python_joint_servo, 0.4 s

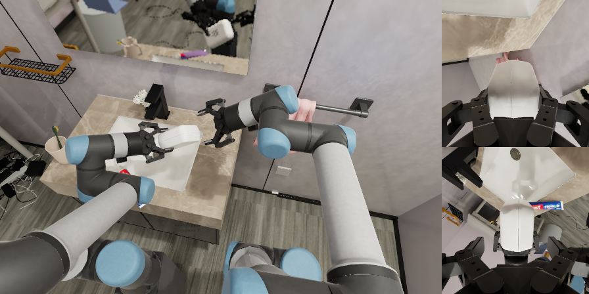R joints -186 -108 121 -102 -35 53, 383 45 313, 7 81 -58, -84 -26 -47, 85. L joints -188 -103 148 -184 -129 -119, 385 171 236, 50 -71 -50, 84 26 47, 55. Camera -104 -26 945, 55 1 -83, 4 -100 1
right.servo_j([-3.250, -1.877, 2.111, -1.772, -0.614, 0.921])
right.gripper.move(0.085)
left.servo_j([-3.285, -1.806, 2.578, -3.217, -2.255, -2.081])
left.gripper.move(0.055)

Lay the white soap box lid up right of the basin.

right.servo_j([-3.167, -1.855, 2.122, -1.938, -0.693, 1.072])
right.gripper.move(0.084)
left.gripper.move(0.015)
